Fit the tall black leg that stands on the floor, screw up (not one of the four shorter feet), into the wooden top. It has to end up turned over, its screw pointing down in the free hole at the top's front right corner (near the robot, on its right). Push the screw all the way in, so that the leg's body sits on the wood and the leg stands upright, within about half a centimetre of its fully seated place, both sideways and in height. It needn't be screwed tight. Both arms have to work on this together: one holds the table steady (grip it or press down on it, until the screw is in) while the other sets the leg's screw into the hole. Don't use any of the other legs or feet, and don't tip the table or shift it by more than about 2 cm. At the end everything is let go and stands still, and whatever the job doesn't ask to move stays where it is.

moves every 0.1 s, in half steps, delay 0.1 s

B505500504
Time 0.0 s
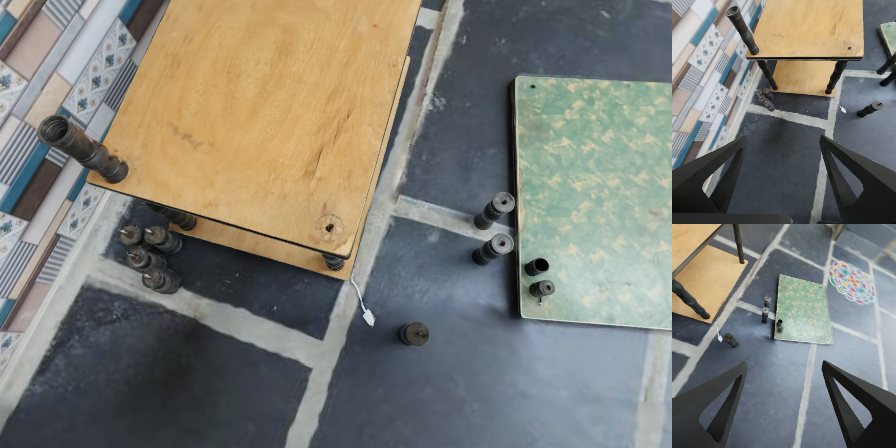C573 R576610214520568571597476495089e556555100 L431612221492569572597521492089e435555105

B510501507
B515501509
B518501510
B519501511
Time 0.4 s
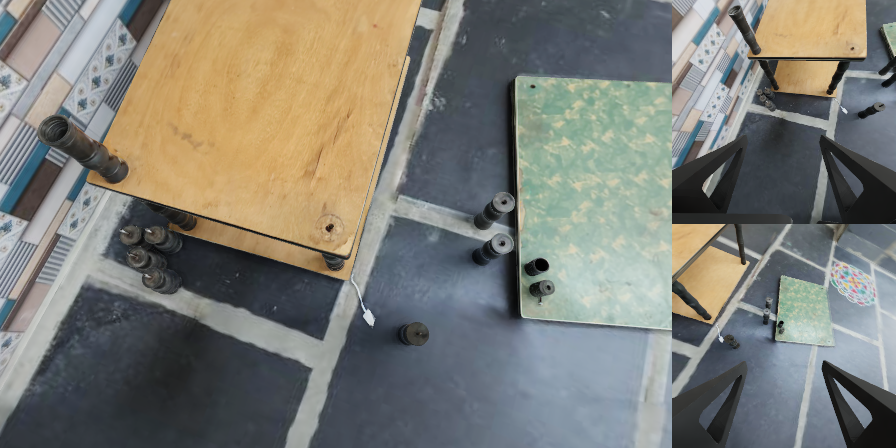C573 R574610218519568571597476496089e556555103 L429612222491569572598521493089e435555107

B519502511
B519502511
B519502511
B519502511
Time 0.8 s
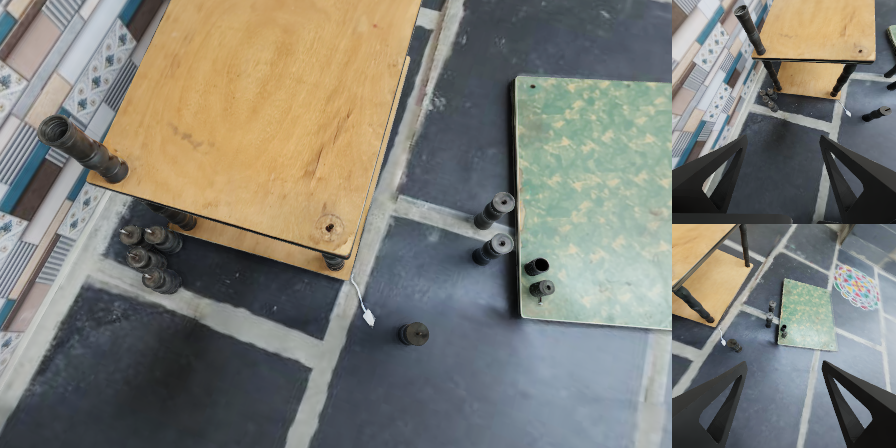C573 R571610224518568572597476498089e555555109 L426612226489569572598521495089e434555110

B520502511
B520502511
B520502510
B520502511
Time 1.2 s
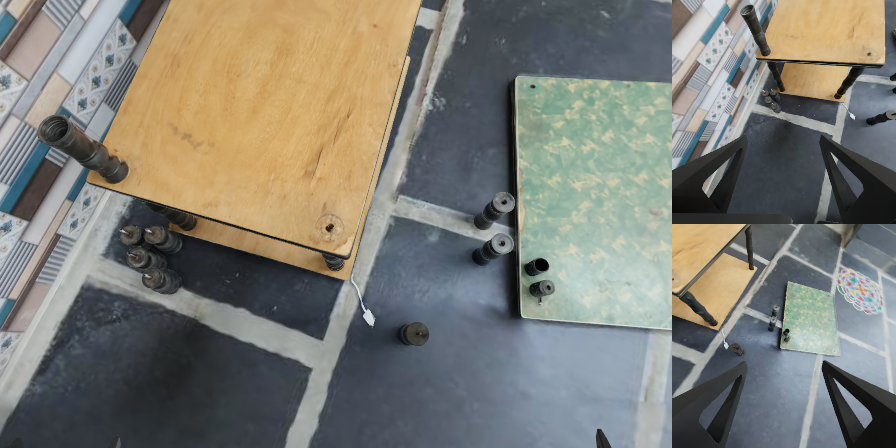C573 R567610231516568572597476501089e554555116 L422612229487569571598521498089e433555114

B519502511
B519502511
B519501511
B519501511
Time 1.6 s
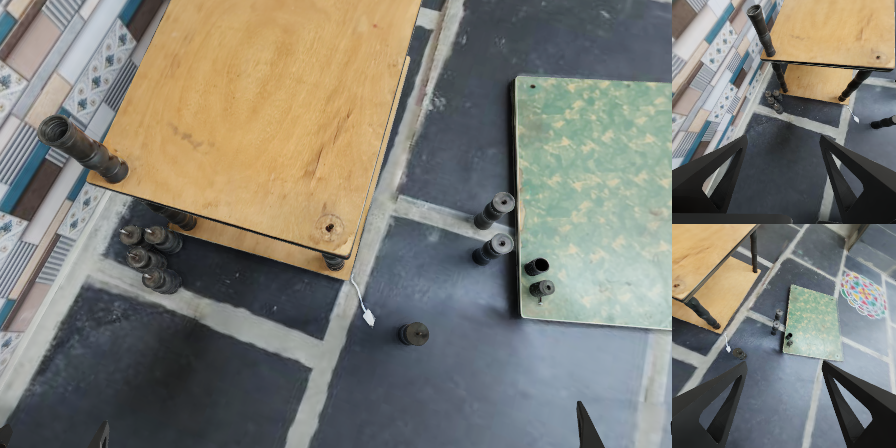C573 R564610238514568572597476503089e553555122 L419612232486569571598521500089e432555117

B519501511
B520502511
B520502511
B520502511
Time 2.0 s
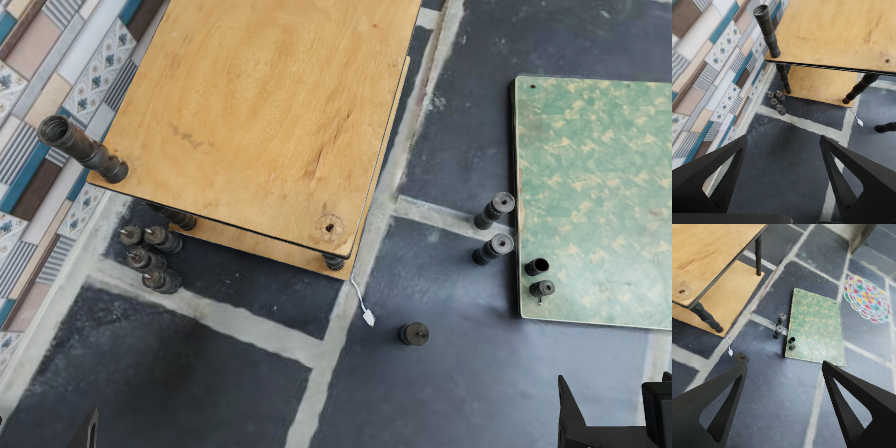C573 R560610244513568573597476505089e552555128 L415612236484569571598521502089e431555121

B520502511
B519502510
B519502510
B519502511
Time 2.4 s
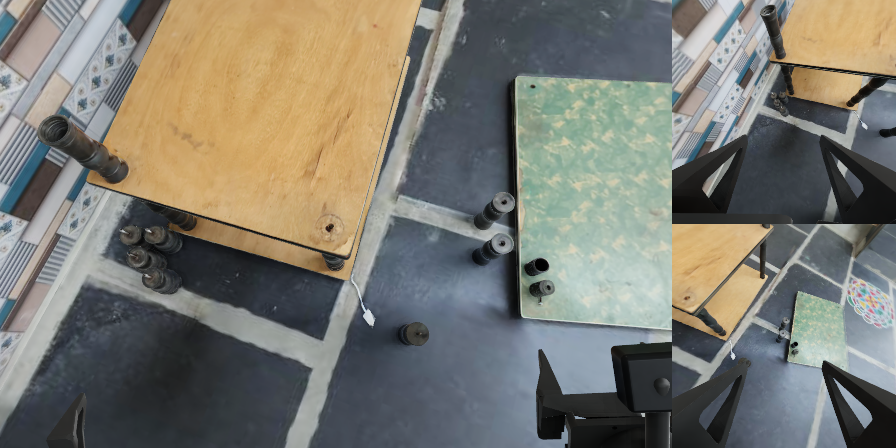C573 R556610250511568573597476507089e551555134 L411612239482569570598521504089e430555124

B519502511
B520502511
B520502511
B520502511
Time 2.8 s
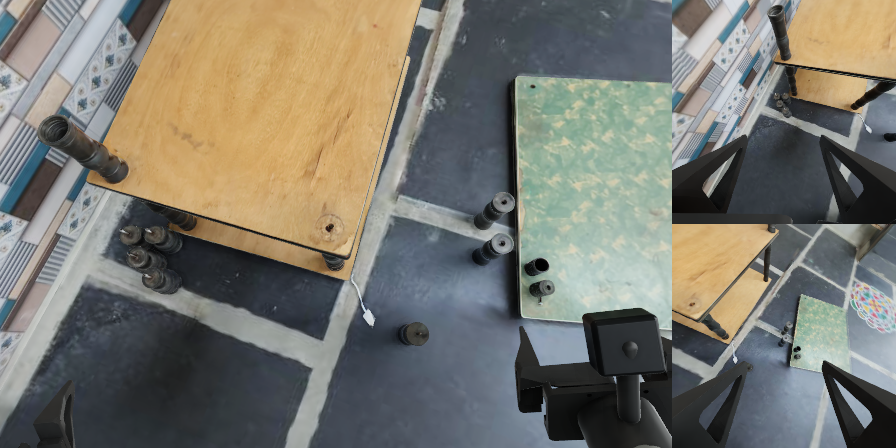C573 R552610257509568573597476509089e549555141 L407612242481569570598521506089e429555128

B520501511
B519501511
B519501511
B519502511
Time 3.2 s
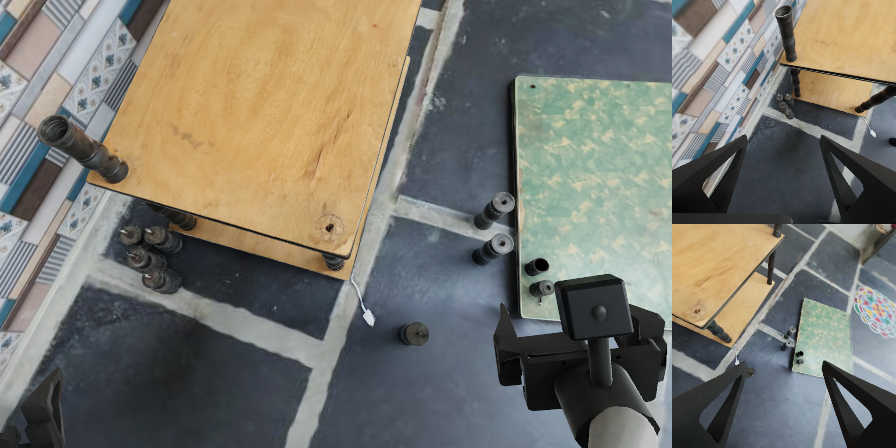C573 R547610263508568573596476512089e548555147 L404612245479569570597521509089e427555131

B519502511
B520502511
B520502511
B520502510
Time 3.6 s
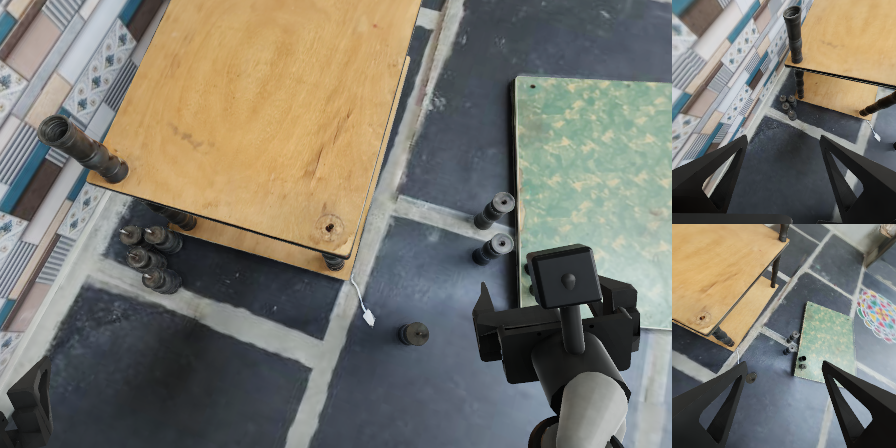C573 R543610269506568573596476514089e546555153 L399612247478569569597521511089e426555135

B520502510
B520502511
B519501511
B519501511
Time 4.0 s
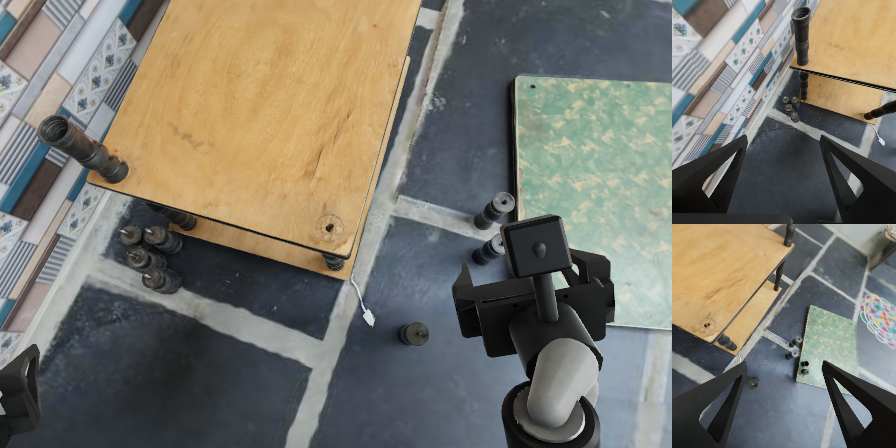C573 R538610275504568574596476516089e544555159 L395612250476569569597521513089e424555138

B519501511
B519502511
B520502511
B520502511
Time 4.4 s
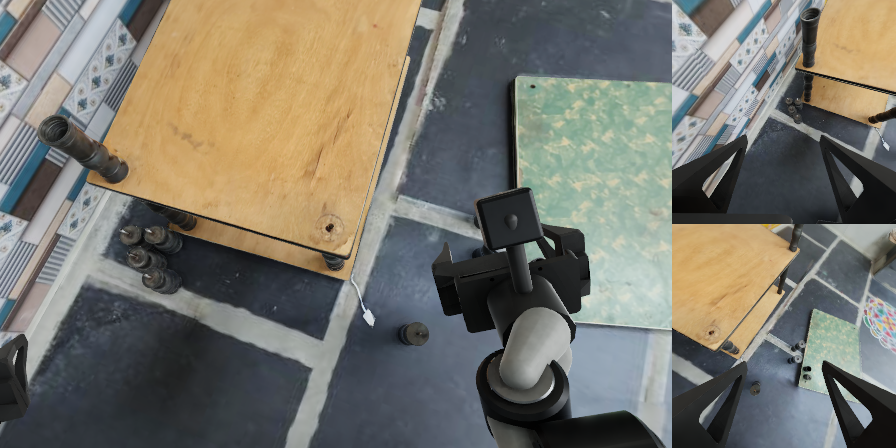C573 R534610281503568574595476518089e542555165 L391612253474569568597521515089e423555141

B520502511
B520501511
B520501511
B520501510
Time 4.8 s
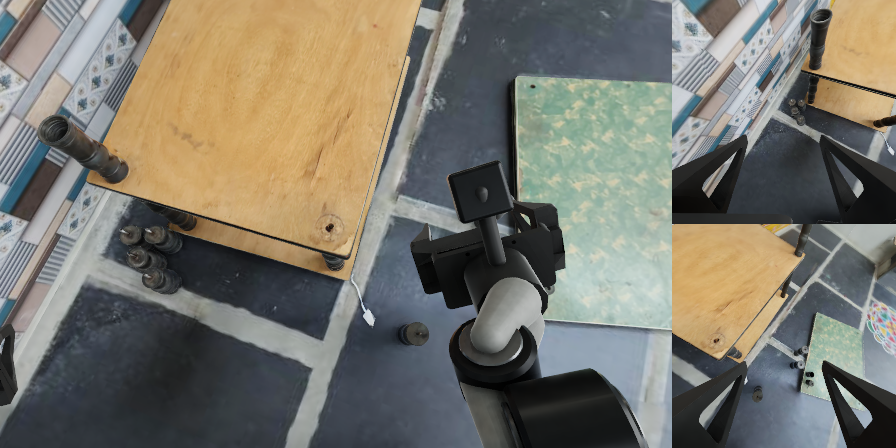C573 R529610287501568574595476520089e540555171 L387612255473569567596521518089e421555145

B520502510
B519502511
B519502511
B519502511
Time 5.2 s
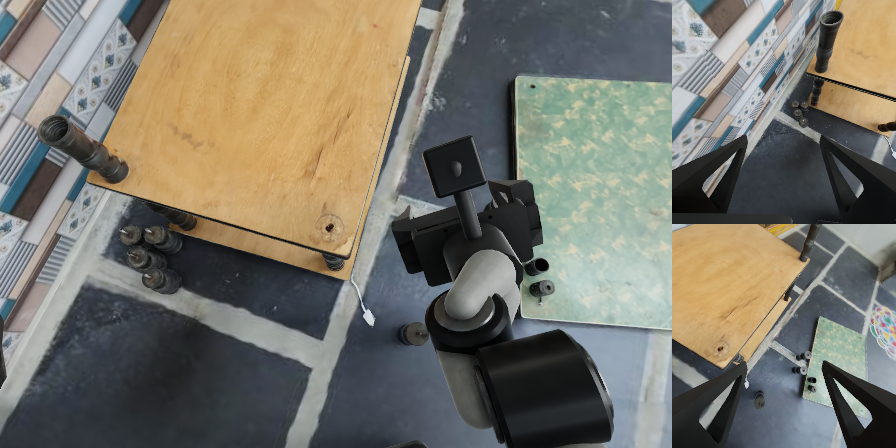C573 R524610293499568574595476522089e537555177 L383612258471569567596521520089e420555148

B519501511
B520501511
B520501511
B515501508
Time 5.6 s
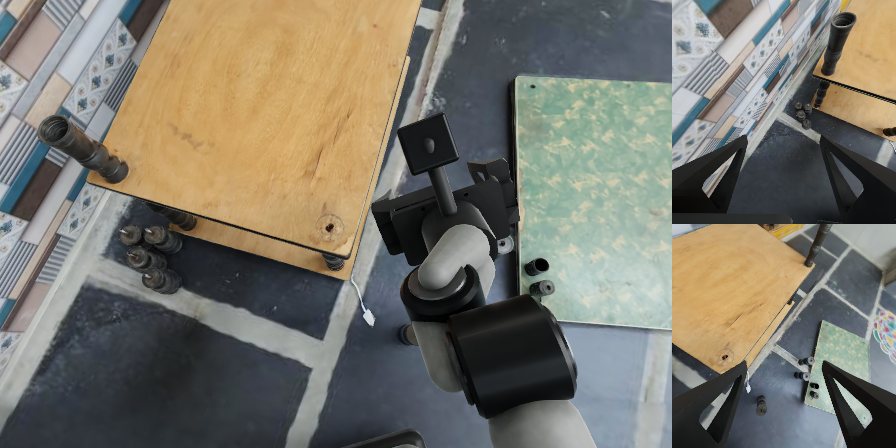C573 R519610298498568574594476525089e535555182 L379612260470569566595521522089e418555151

B510501504
B505501502
hold
hold
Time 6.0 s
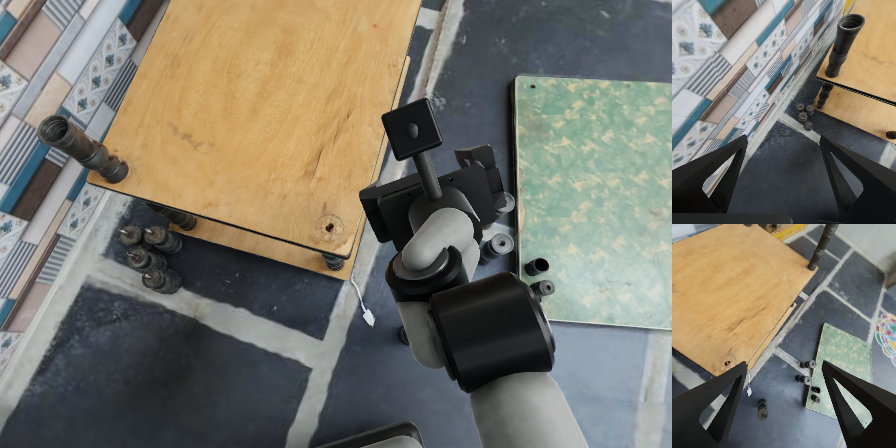C573 R517610300497568574594476525089e535555185 L377612261469569566595521523089e417555153

hold
R512516485503496503500 L520502512501504498460
R524532467506490508500 L540502521501510498460
R537552448504488509500 L556502532503514497460
R543562441502488509500 L558498539505516497460
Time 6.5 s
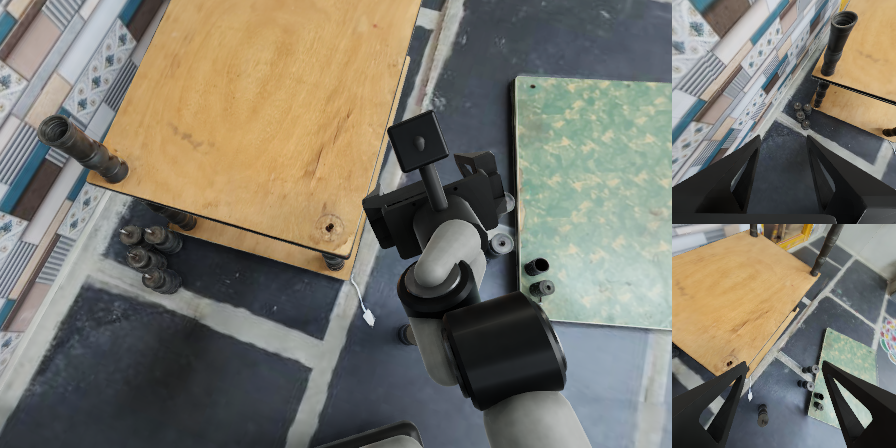C573 R519614296490564576593479529089e537556180 L383613263473569567596519519040e418555154

R538556446506486510500 L554500536503514497461
R536552452506486510500 L556500536503516497476
R539560449504486509500 L556500536503516497500
R537560448506486510500 L554500536503516497500
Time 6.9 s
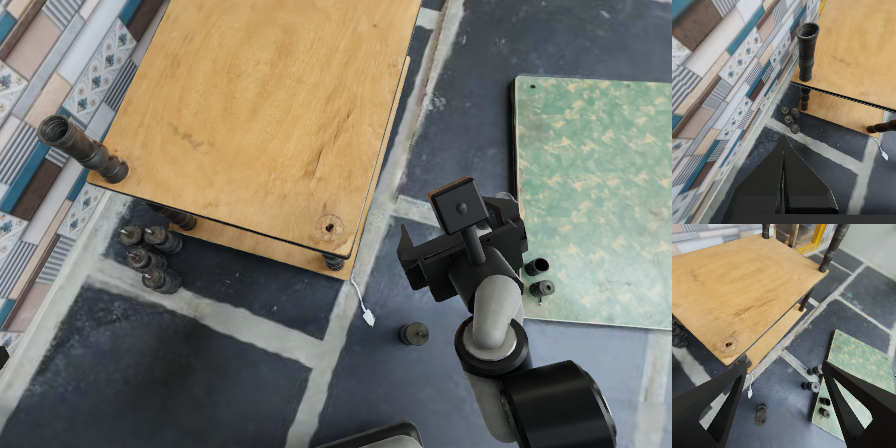C573 R526623288478558578591484538089e543557172 L393614270482569570598517509000e419554157

R535560449505486512500 L556500536504516495500
R532560451505486512500 L556502538504516495500
R531556455506486510500 L556502538503516497500
R531556457506486510500 L556502538503518497500
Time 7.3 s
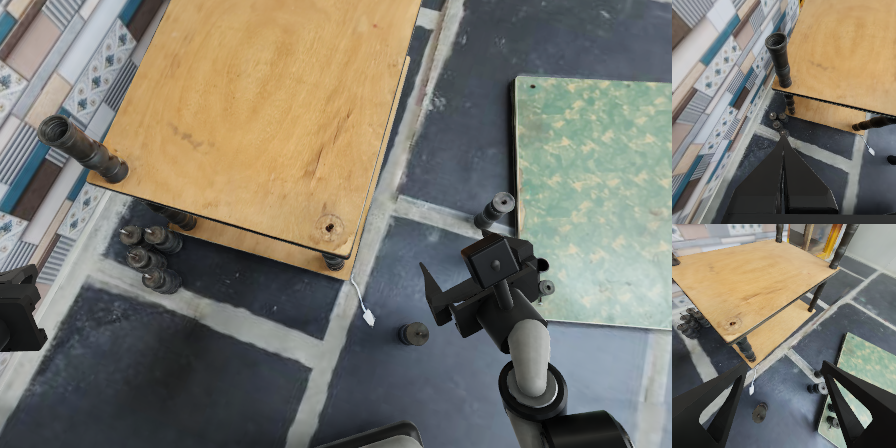C573 R532635278466553578588489546089e544557171 L404616276491569572599514499000e420553162

R528556458507486512500 L558502539505518495500
R523546469509486513500 L556502536505518495500
R515546475509484513500 L559506535504518495500
R513548477509486513500 L556514536503520497500
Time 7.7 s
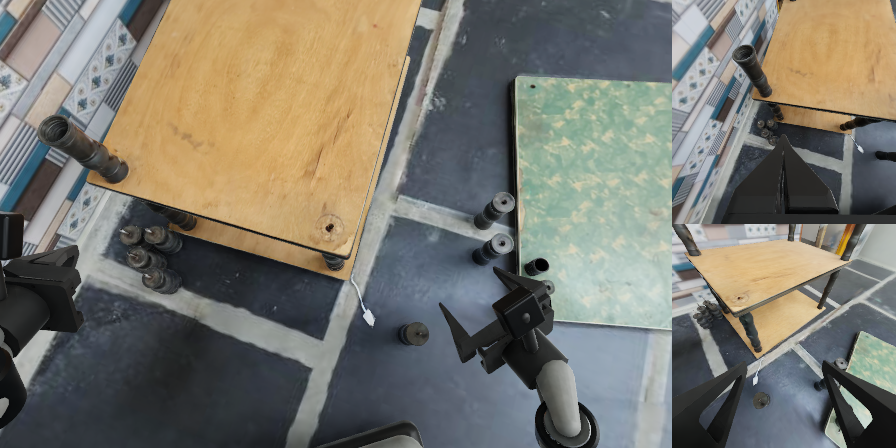C573 R538645269453545576583493555089e542558178 L415617282502568574599511487000e421553166

R506542487506492510500 L532512526502512499500
R497540487506490508500e489560503 L533512524502512499500
R501536488504492507500e489554501 L522508517502508499500
R507550475500492506500 L533516522501512496500
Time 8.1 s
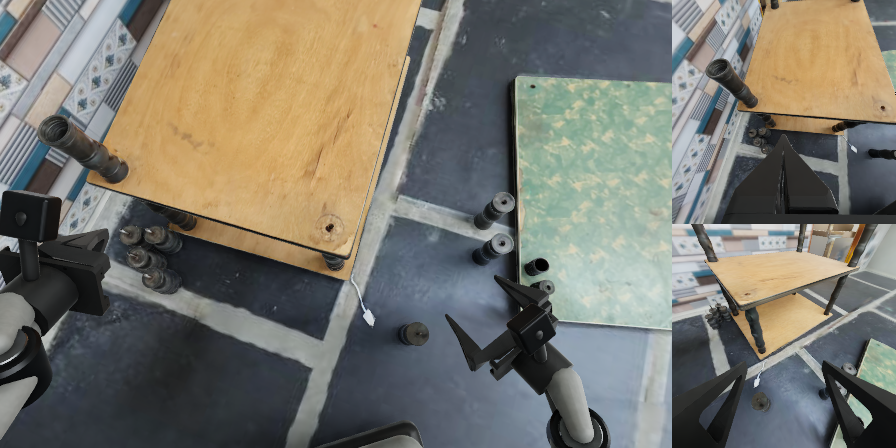C573 R541652266447541575581496559089e540566183 L422619286509566574597510479000e420561168

R498538485506490508500 L521514514501508496500
R509548475504492507500 L535514522503512497500
R514544481505492505500 L525512515502510499500
R516550473503492505500 L534518520501514496500
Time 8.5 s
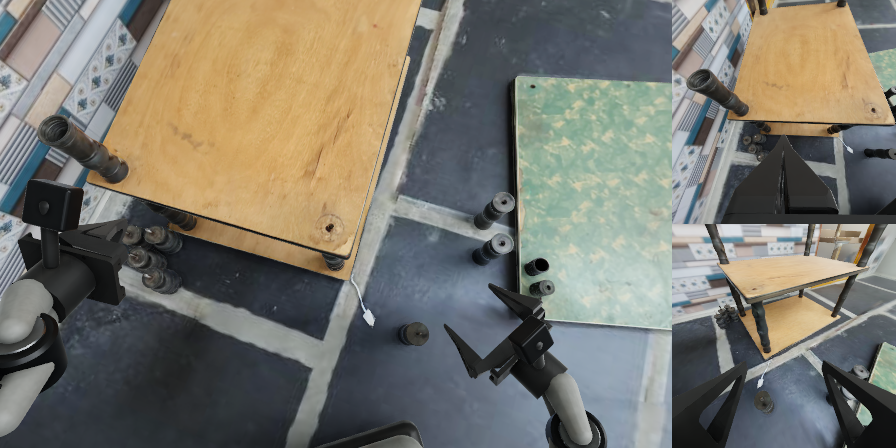C573 R540657263440535572577498564089e540575182 L427621289515566574596509473000e419568170

R513540485507492506500 L521512514501508496500
R513550475503492505500 L533516522503512497500
R513542485505492505500 L525514515503510497500
R513550477503492505500 L534520520503514497500
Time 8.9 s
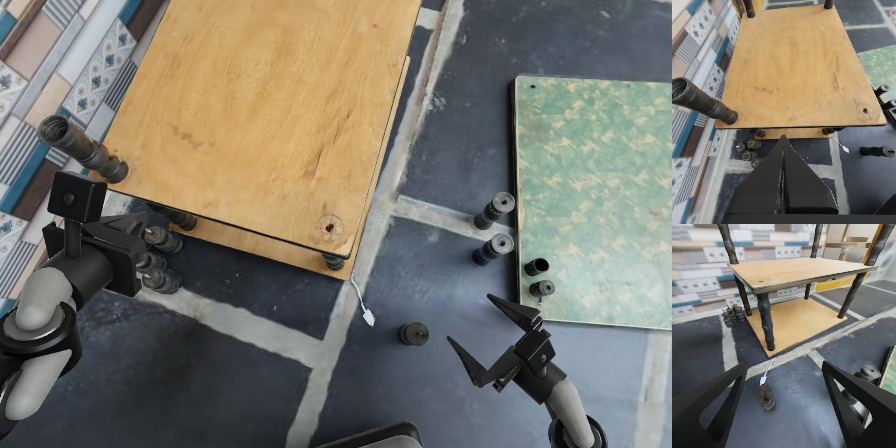C573 R542664260435530570573500568089e542585180 L432622292521565573594507467000e418576172

R512542487507492506500 L523516515502510499500
R512548478503492505500 L531516521503514497500
R512542487507492506500 L523514513501510496500
R508548479503492505500 L532518519503514497500
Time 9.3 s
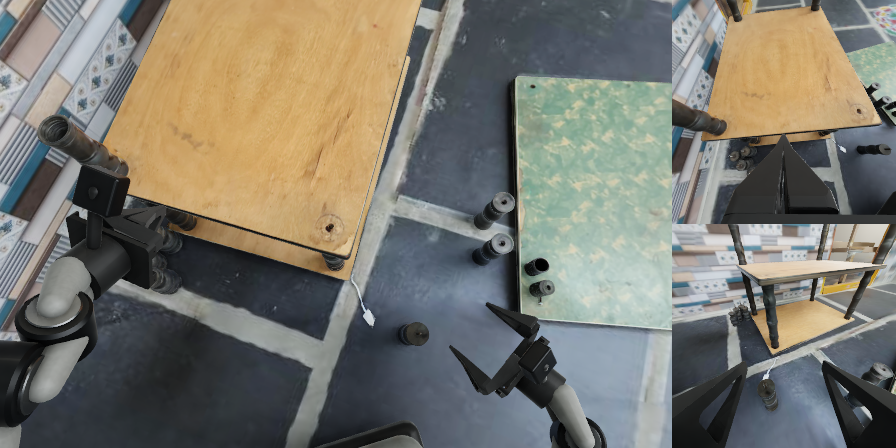C573 R543670257430525567569500572089e544594180 L436624295527564572592506460000e417583175

R508546486506490508500 L523518513501510498500
R506552477501492504500 L530520519503514497500
R508544486505492505500 L522516512501510496500
R504534493507492506500 L516506509502506499500
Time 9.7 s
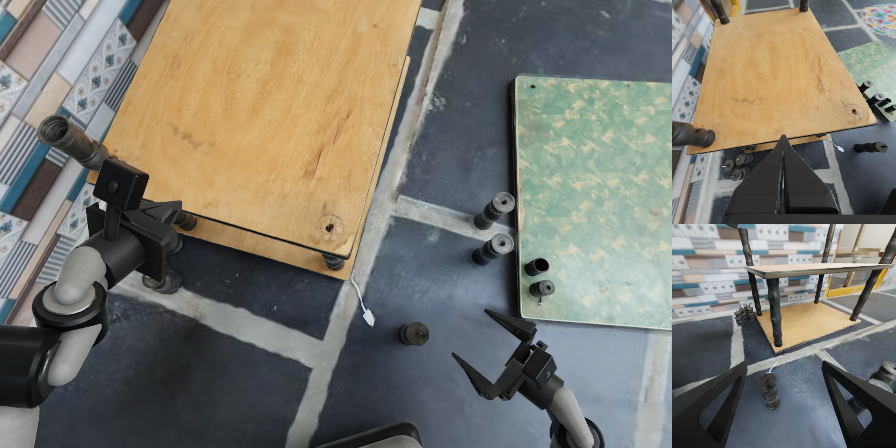C573 R545676254426520564566501575089e545604180 L440627298534563570588505453000e416589178

R504542485503492505500 L522516512501510496500
R506540487505492505500 L522512512503510497500
R505548481503492505500 L527522516503514497500
R509542490507490506500 L523518508501510498500
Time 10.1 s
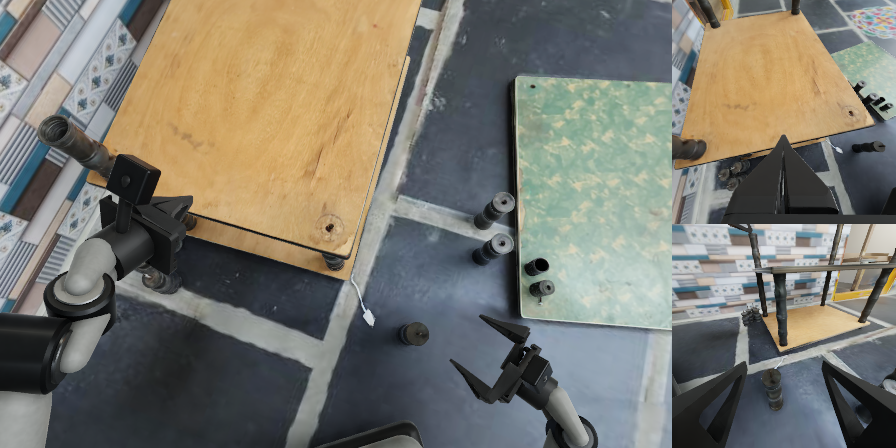C573 R544682252422515560561502579089e545613179 L443629300539562569586504449000e415595181

R507550483503492505500 L527520516503514497500
R507544490505492505500 L520516512503510497500
R502530499507492504500 L514510508502506499500
R500540492505492504500 L521520508501510498500
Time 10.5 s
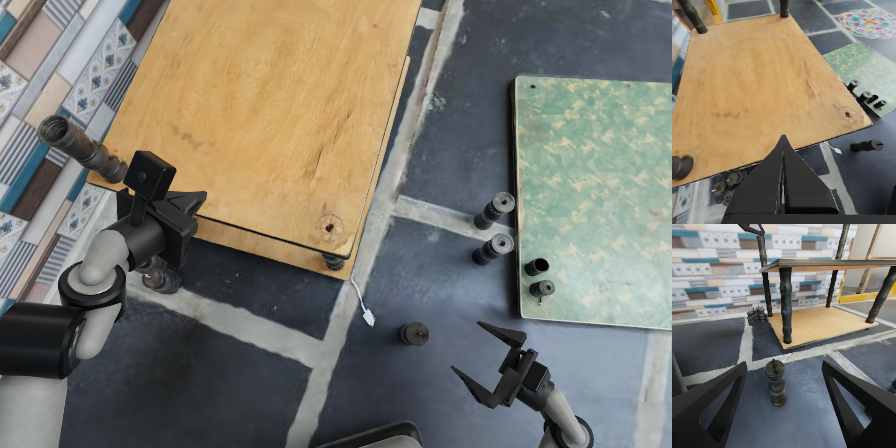C573 R546688250419510557558502582089e546622179 L446632302543561567583503444000e414601184

R504536495507492506500 L520512510501510496500
R501548490503492505500 L525520515503514497500
R504544495505492505500 L518520509501510496500
R499552489503492505500 L522524512501512496500
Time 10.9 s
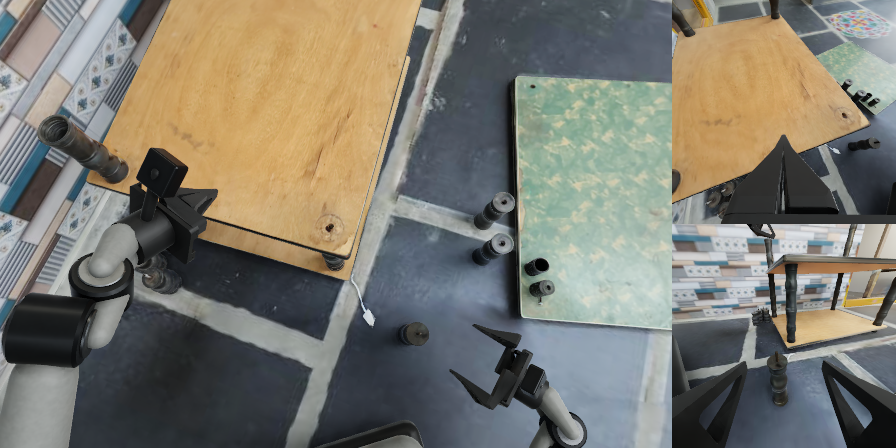C573 R546694249416505554554502584089e547631179 L449634304549559564579502438000e414606187

R502544492507490506500 L516518509501510496500
R500554484501492502500 L523520515503514497500
R505546489505490504500 L516516509503510497500
R501556488502496501500 L517524513503512497500
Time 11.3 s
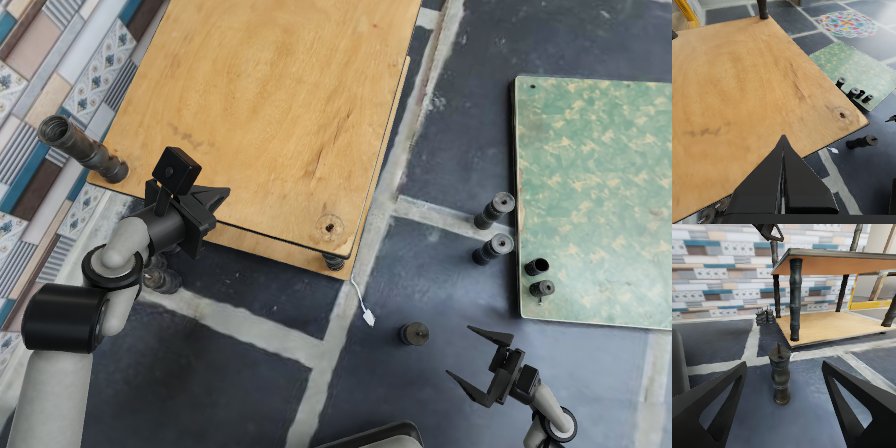C573 R545701248414501550550501586089e550641177 L453637306554558560574501432000e414612190

R502548492504496501500 L512518508503508497500
R499562489 L517522513503512497500
R499568489 L519528514503516497500
R496556491 L515520513503514497500
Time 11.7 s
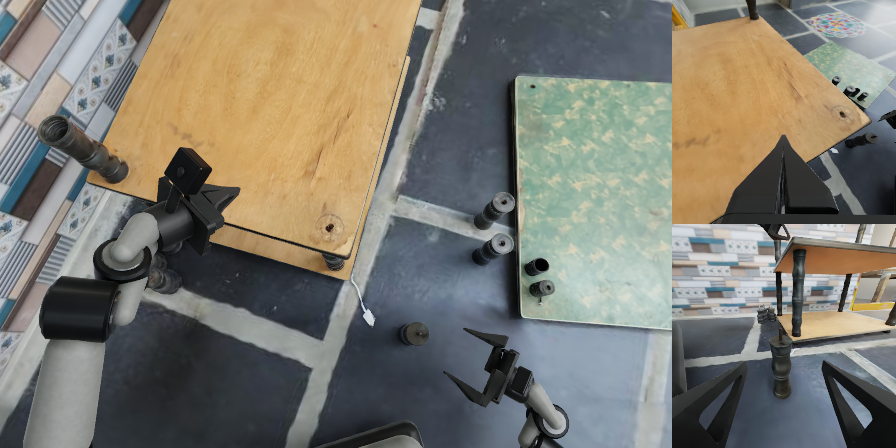C573 R545710246413500549549501587089e552650175 L456641307561556556567500426000e415617193

R498548493 L512520510503510497500
R499544496 L511516511503510497500
R496544493 L512516510502510499500
R494532486500510500500 L507508506502506499500
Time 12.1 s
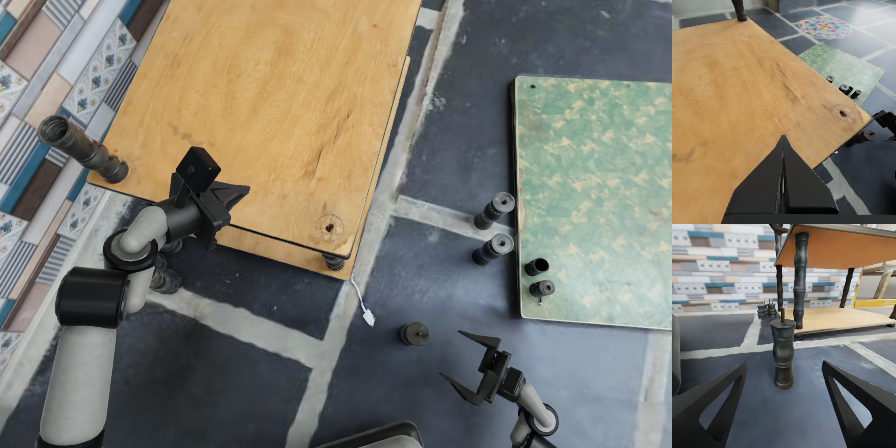C573 R545717246413500549549500587089e553657173 L458645309566555552563499422000e416620195

R493518479500518500500 L503502503
R498514470498520499500e537500425
R507514475497512497500e525496463 L502496501
R504506485498510499500 L502496501
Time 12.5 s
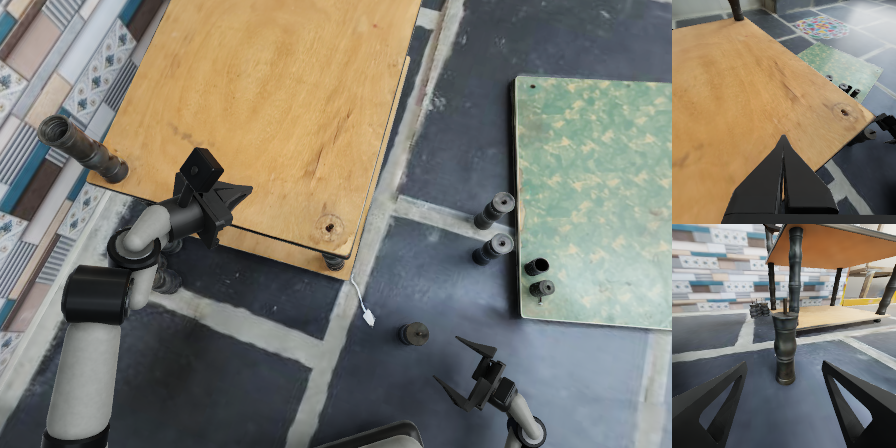C573 R543721241419500558558501581089e556659163 L458645309566554552562499422000e416622196

R502500492502514501500 L502496501
R497502487502516499500
R496512476498518499500
R497510481498510499500
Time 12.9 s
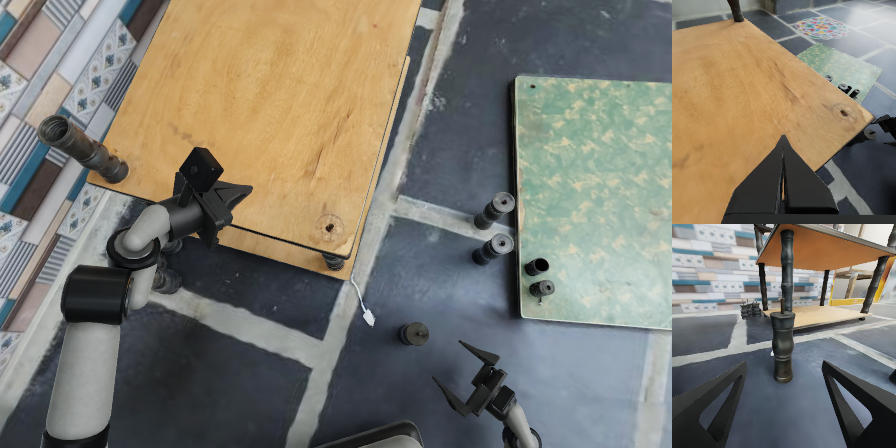C573 R544720241426499568568500574089e558659158 L458645309566554552562500421000e416622196

R499506489
hold
hold
hold
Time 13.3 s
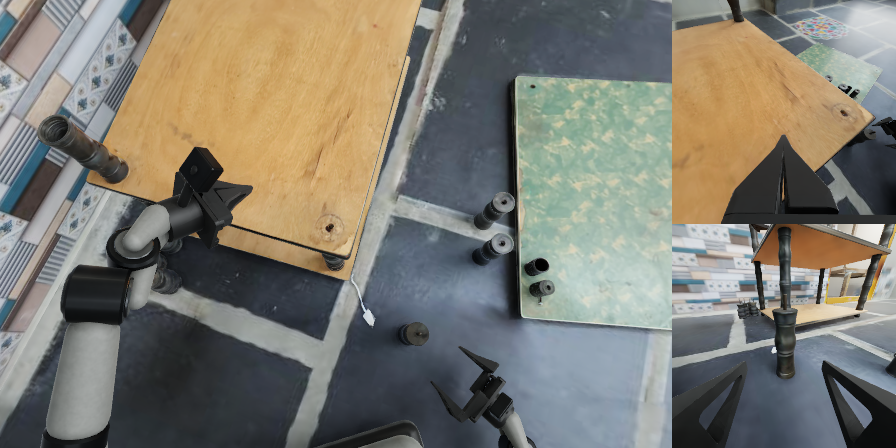C573 R544720240427500568568500573089e557659157 L458645309566554552562500421000e416622196

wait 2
R480516519 L499512502
R460532539 L499522504
R438522560 L499530504
R425504569 L499532502
R431496570 L499534502
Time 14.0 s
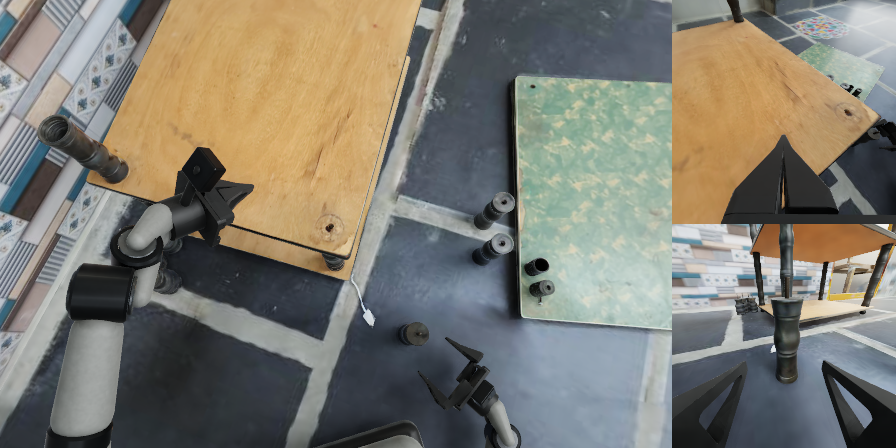C573 R534725248426500568568499574089e551662165 L459647311566553552561501421000e417622196

R438500568 L499536502
R460502539 L498528499
R483500516e493504502 L499516498
R499502504 L500508500
